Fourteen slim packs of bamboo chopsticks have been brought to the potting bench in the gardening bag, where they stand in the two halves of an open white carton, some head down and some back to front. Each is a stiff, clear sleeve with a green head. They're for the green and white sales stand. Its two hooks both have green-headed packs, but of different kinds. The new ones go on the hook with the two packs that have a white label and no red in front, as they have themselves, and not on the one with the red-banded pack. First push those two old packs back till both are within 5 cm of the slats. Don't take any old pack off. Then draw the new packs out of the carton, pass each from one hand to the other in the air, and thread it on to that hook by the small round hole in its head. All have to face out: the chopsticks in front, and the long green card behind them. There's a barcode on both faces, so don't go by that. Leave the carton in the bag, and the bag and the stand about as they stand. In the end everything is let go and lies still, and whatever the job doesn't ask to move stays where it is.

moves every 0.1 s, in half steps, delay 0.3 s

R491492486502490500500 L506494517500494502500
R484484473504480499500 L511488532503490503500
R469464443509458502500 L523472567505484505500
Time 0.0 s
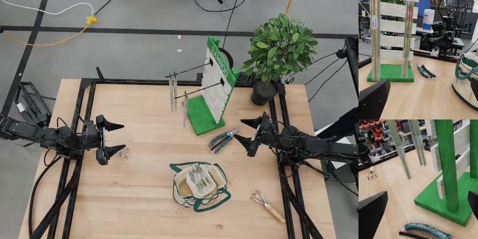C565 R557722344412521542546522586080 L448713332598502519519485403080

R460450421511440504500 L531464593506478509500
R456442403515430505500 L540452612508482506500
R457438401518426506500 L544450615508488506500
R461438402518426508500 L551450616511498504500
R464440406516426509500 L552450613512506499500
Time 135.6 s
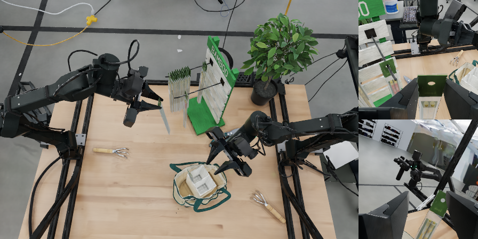C565 R522689295424501435437474573036 L483671352591542504504499400023

R491536514485516471500 L494520573498462502490
R495518507493508487500 L500510537500484500490
R498506502 L501502512
hold
hold
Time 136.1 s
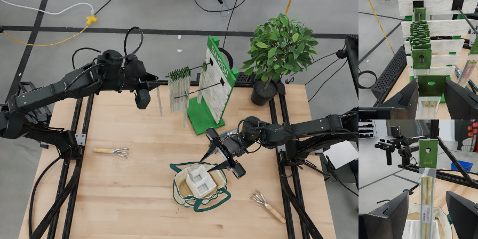C565 R520698299417514446446501584036 L481677371583546533538499407023

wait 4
R495510497 L504500501
R490518494 L507500503500498500490
R479536488 L516500507
R470548484 L523502509
R465550483 L523500511
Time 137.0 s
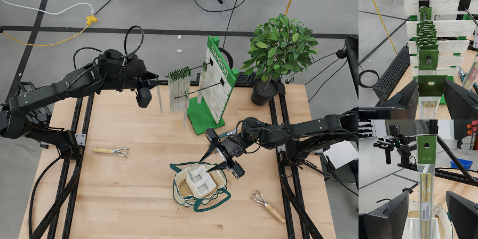C565 R519699298417514445445500583036 L481677371583545532537499407023

R468544485 L520502508
R473526488 L516502507
R479514490 L513504505
R487504495 L510506506
R493502495 L510502506
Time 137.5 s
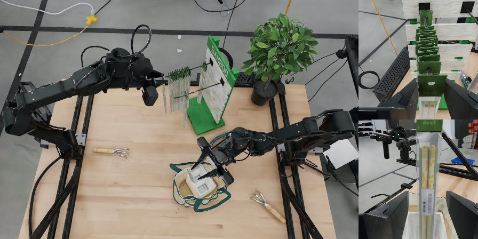C565 R512710294417514445445500583036 L486678373583545533537499407023

R496500499 L507504505
L505502503
hold
hold
hold
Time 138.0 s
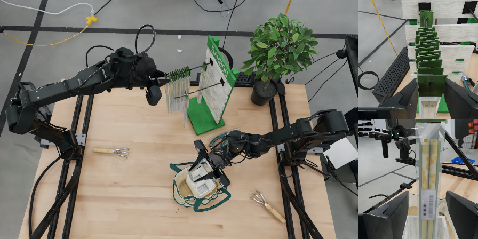C565 R510711293417514445445500583036 L488679374583545533537499407023

hold
R498500502500502500477 L502500502
R500500500500500500477 L505502503
R500500500500500500486 L512502506
R500500500500500500493 L516504507
R500494500500500500493 L516504507498500500523
R500488500500500500493 L514502507498498500523
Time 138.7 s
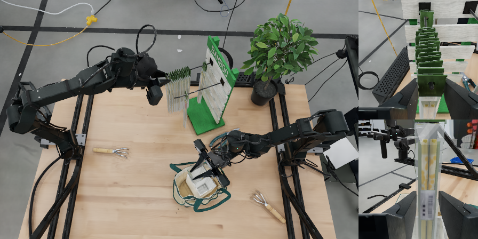C565 R510711293417514446446500584021 L490679374583545533538499407023

R500458498 L509502502500498500517
R498432498 L504502501
R497396497 L498502498
R497376495 L493500495
R499362496 L471498488
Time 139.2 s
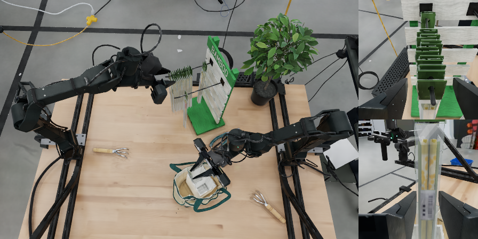C565 R510703293417514446445500584021 L492679376583545534539499408044

R502358498 L452498480
R507366494493498495490 L446494469502506502500
R512376491486494491490 L448488462504512501500
R516410480469482480490 L466474442512530497500
R518438469455474471490 L484464428520544496500
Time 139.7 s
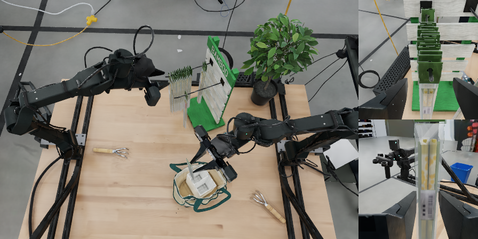C565 R508670292417514446445501584021 L484679372583545533538499408044

R506462462445466465490 L499452406526562490500
R496470462443464466490 L509444393531570485500
R490474463448462471490 L511438387534574478500
R486472466453464474490 L509438387534574476500
R483474469462464476490 L507440384533574472500
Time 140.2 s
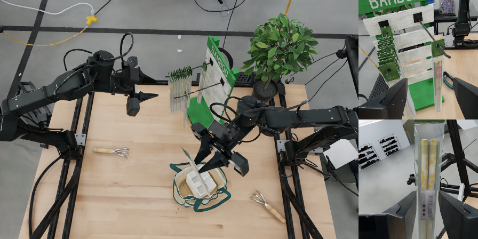C565 R510654284434506425435545561021 L481668353593536502497514401044

R484474473466464477490 L504440382532574468500
R484478475470464478490 L498442384529572465500
R485480477475466481490 L494442384527572463500
R485482479480468482490 L488444384524572460500
R485486481484468483490 L482444385521572458500
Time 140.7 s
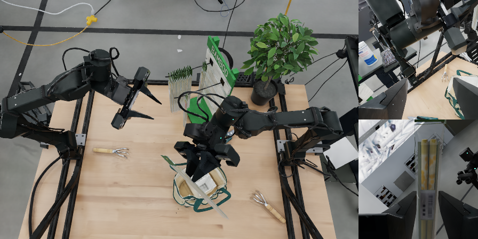C565 R505648277459488410436574520021 L484652324585518450448546428044

R485488481489468486490 L477446388518570455500
R483490481491470486490 L473448391514568454500
R486496483493478489490 L474460412510556461500
R489498486496482491490 L476468432507544468500
R494498493498490498490 L485484462504524481500
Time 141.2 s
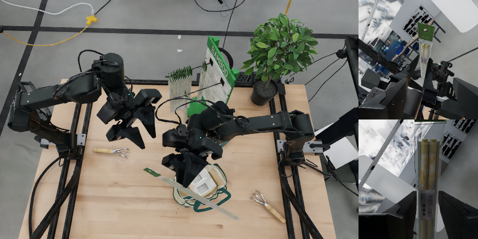C565 R501645272483479404447584491021 L480637292540504408443579478044

L494494483502512491500
hold
hold
hold
hold
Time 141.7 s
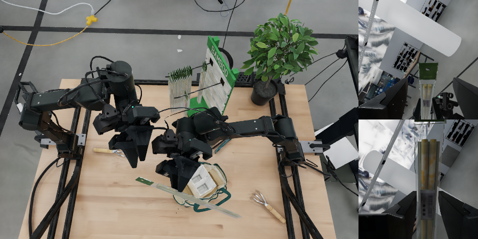C565 R499645270488478403450585486021 L478633285525502403450586489044

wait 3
L504502491500500500491
L509504484500500500491
L515504468500500500494
L521504456
L519506457
L515504466
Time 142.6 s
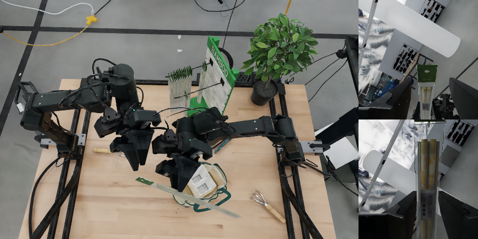C565 R499645270488478403450585487021 L479634281524502403450586489036

L507500478500500500476
L503500487500500500476
L502500498500500500486
L500500500500500500490
R502498500500500500516 L500502500498500500490
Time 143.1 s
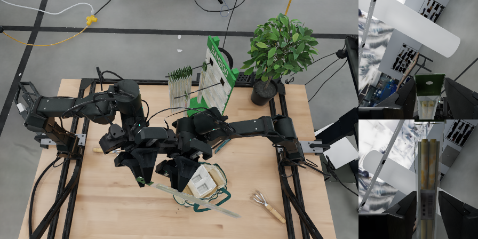C565 R499645270488478403450585487021 L482635274524503403450586490023

R500498500500500500516 L502502500498500500490
R500500500500500500513
hold
R500504510
R502504518
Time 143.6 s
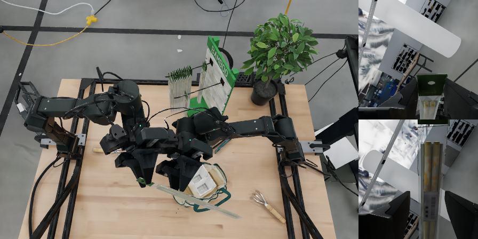C565 R499645270489478403449585487036 L483635274524502403449585489023

R509512539502504500500 L497506505500498510490
R516520552504506499500 L496516511499496521490
R528530553507514503500 L500534535493486543490
R538538549510518506500 L503546557490476558490
R549546534510522510500 L509550586487458562490
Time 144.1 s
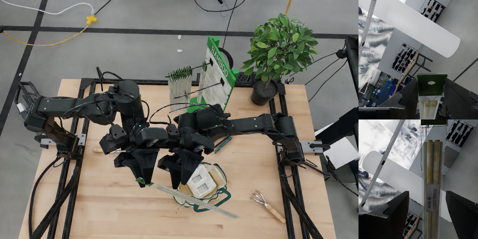C565 R501647277486479403449585489036 L482636274525503403444582488023

R547554526510524510500 L516550605487446560490
R548556520511528514500 L519550619486436555490
R544556521512532518500 L515548622486432548490
R542556521517534521500 L510548625485428542490
R540558524519536522500 L506548626484426538490
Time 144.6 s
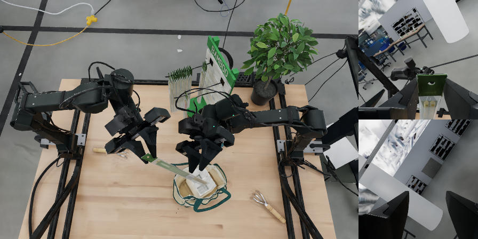C565 R514659287467486407441580509036 L484650300560515422424541450023

R540562524526536525500 L502552629482424537490
R539568526531538528500 L499554630481424533490
R542570530540538530500 L495554630480422529490
R542576532545538529500 L493554631479422525490
R545578537552536529500 L492550635482422519490
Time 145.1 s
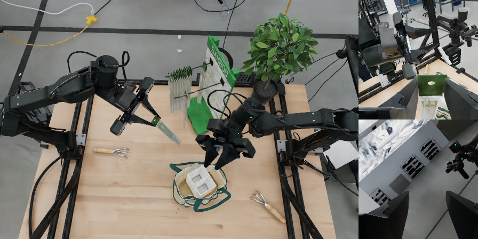C565 R525674292442495419433559545036 L484663333589533469464512407023

R546580541558534530500 L490550638485424514490
R542570540555530526500 L494540620492434508490
R537562535550524522500 L499534605493442506490
R523540521532516513500 L500520564497466503490
R513520511516508507500 L500510535498482500490
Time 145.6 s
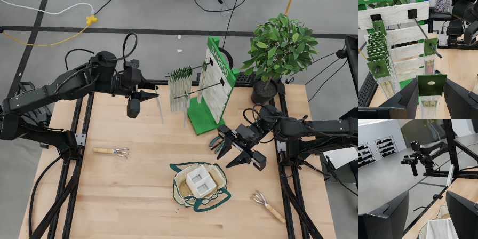C565 R535690301422509438440517578036 L481675362588544519522499402023

R505506503 L502502510
L501502506
hold
hold
hold
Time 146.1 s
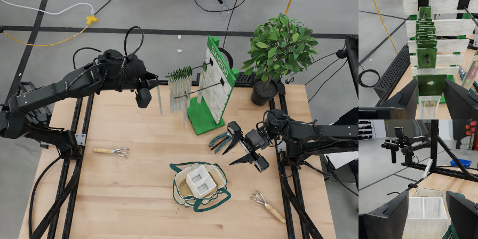C565 R539696304417513446446501584036 L481677371583546533537499407023

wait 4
L504500501
L509500502
L516498507
L521498510
L521498510
L520498508
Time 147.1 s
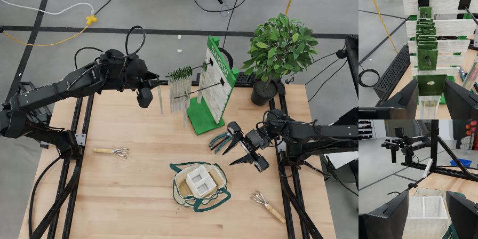C565 R539696304417513446446501584036 L482677371583546533537499407023

L516500507
L512502508
L510504506
L509502504
L507504503
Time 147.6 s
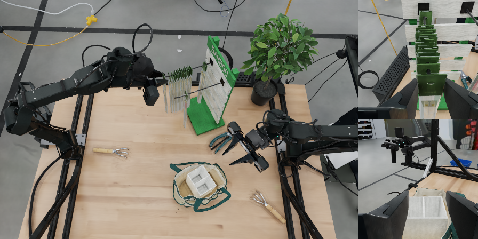C565 R539696304417513446446501584036 L487678373583546533537499407023

L504500501
hold
hold
hold
hold
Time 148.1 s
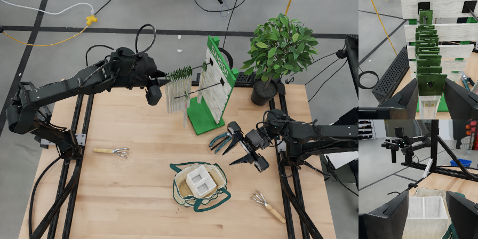C565 R539696304417513446446501584036 L489678374583546533537499407023

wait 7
L502500502
L505502503
L512504506
L518506506
L522502507
L520502508
L515502505500500502523
L509500504498500500523
L504498501500500500517
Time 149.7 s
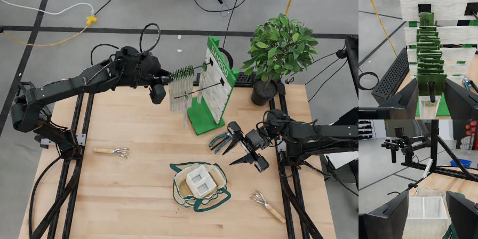C565 R539696304417513446446501584036 L492679376583546533537499407023

hold
L488500494
L475500491
L448496479
L427494469
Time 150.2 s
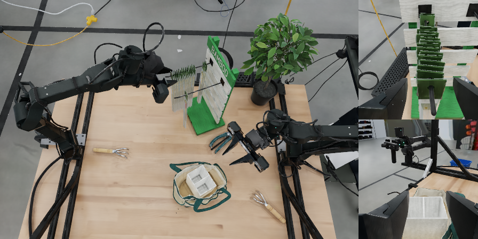C565 R539696304417513446446501584036 L493679376582546533537499407045

L414492464
L409490461
L423490468
L443494476
L470496486
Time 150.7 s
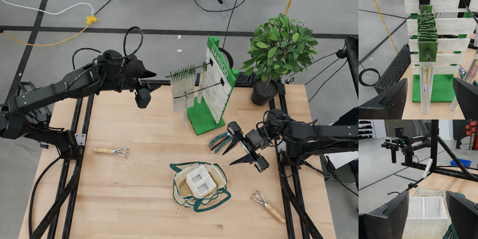C565 R539696304417513446446501584036 L475677369582546533538499407045

L488498494
hold
hold
hold
hold
